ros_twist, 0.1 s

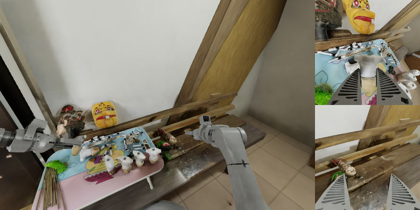R 508 -227 65, 76 0 -65, -1 -100 -1, 119. L 351 450 127, 51 -51 -69, -10 -83 54, 44. Base. Camera -120 23 640, 87 0 -50, 0 -100 0

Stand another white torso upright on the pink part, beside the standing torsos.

right_twist: {linear: {x: 0.000, y: 0.000, z: 0.000}, angular: {x: 0.00, y: 0.00, z: 0.00}}
right_gripper: {position: 0.119}
left_twist: {linear: {x: -0.101, y: -0.151, z: -0.030}, angular: {x: -0.31, y: -0.89, z: -0.07}}
left_gripper: {position: 0.040}
cmd_vel: {linear: {x: 0.000, y: 0.000}, angular: {z: -0.01}}
